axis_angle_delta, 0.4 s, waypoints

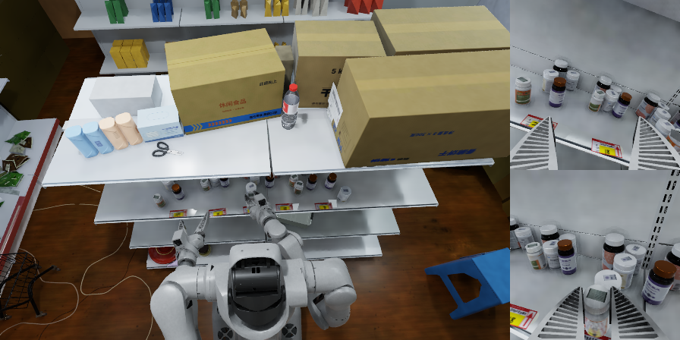R 473 4 109, 81 30 -50, 35 -94 0, 39. L 341 259 168, 93 1 -37, 13 -94 31, 119. Camera -159 4 1304, 55 -2 -84, -5 -100 -1

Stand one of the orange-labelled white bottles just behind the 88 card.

right position: 4.5 -12.8 -1.2; rotation: 0.00 0.01 -1.00 12.7; gripper: 3.2
